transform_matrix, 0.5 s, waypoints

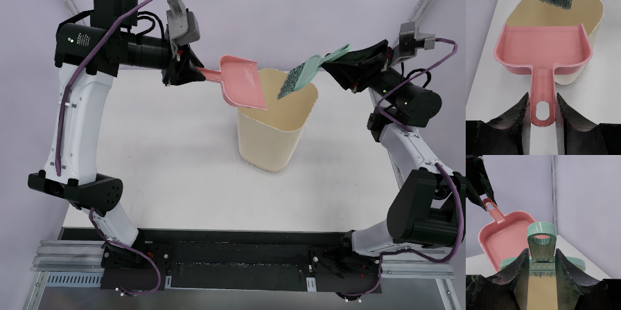R 362 -195 427, 39 83 39, 92 -40 -6, 24. L 329 95 422, 27 -88 -40, -95 -18 -24, 26. Camera -122 13 835, 50 2 -87, 2 -100 -1
right matrix: -0.101 0.916 0.387 0.362 -0.383 -0.395 0.835 -0.195 0.918 -0.064 0.391 0.427; gripper: 0.024
left matrix: -0.140 -0.953 0.267 0.329 -0.442 -0.181 -0.879 0.095 0.886 -0.241 -0.396 0.422; gripper: 0.026

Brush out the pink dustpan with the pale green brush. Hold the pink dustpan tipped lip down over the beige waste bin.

right matrix: -0.105 0.916 0.388 0.360 -0.381 -0.397 0.835 -0.196 0.919 -0.060 0.390 0.430; gripper: 0.000
left matrix: -0.140 -0.953 0.268 0.329 -0.442 -0.182 -0.878 0.095 0.886 -0.241 -0.396 0.422; gripper: 0.000
